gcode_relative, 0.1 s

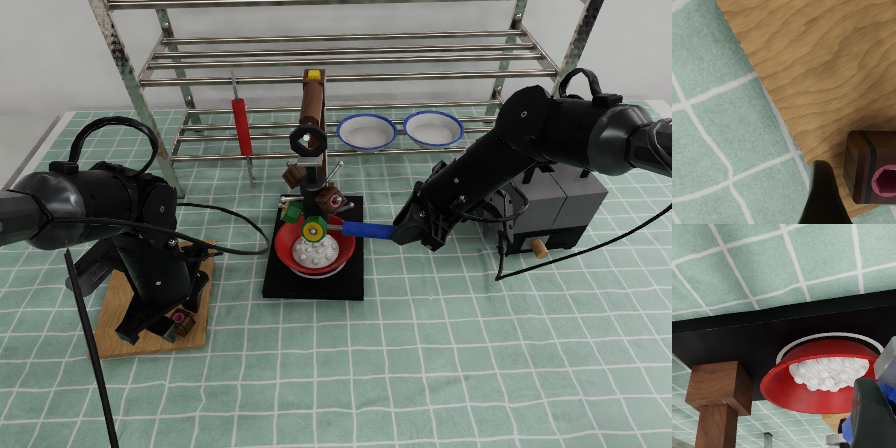R 386 -70 107, 15 52 -84, -96 27 0, 20. L 300 232 39, 2 8 -100, 90 -43 -1, 42. Camera 0 29 528, 69 -2 -72, -3 -100 -1

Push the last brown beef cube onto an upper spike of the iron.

T1 G91 G1 X0.0 Y0.0 Z0.0 A0.0 B0.0 C0.0 S0.0
T2 G91 G1 X0.1 Y0.3 Z-1.0 A0.0 B0.0 C0.0 S43.0
